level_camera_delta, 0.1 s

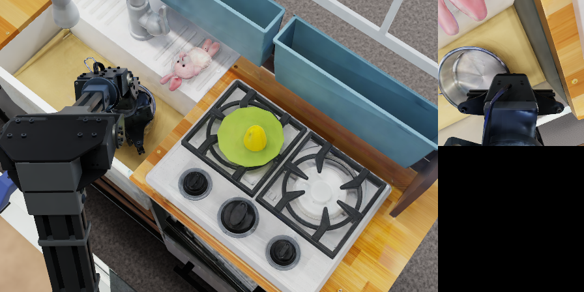R -138 811 347, 1 100 -7, 40 -7 -91, 7. Camera 753, 0 93 38, 100 0 0

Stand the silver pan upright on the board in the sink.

R498513497498501501493
